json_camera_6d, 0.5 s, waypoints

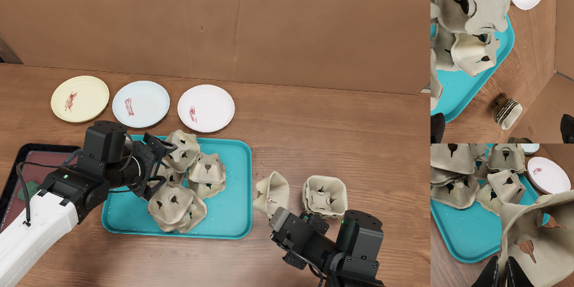R 128 163 652, -55 -29 78, 54 -84 7, 8. L -109 45 704, 60 -8 80, 36 -86 -35, 85. Camera 847, 2 -47 -88
{"right": {"position": [0.128, 0.163, 0.652], "rotation": [-0.634, -0.463, -0.619, 0.545, -0.836, 0.067], "gripper": 0.008}, "left": {"position": [-0.109, 0.045, 0.704], "rotation": [-0.718, -0.498, 0.486, 0.359, -0.863, -0.355], "gripper": 0.085}}

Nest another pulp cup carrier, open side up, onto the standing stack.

{"right": {"position": [0.235, 0.135, 0.680], "rotation": [-0.954, -0.281, -0.101, 0.291, -0.953, -0.091], "gripper": 0.000}, "left": {"position": [-0.113, 0.001, 0.778], "rotation": [-0.775, -0.600, 0.198, 0.620, -0.783, 0.050], "gripper": 0.086}}
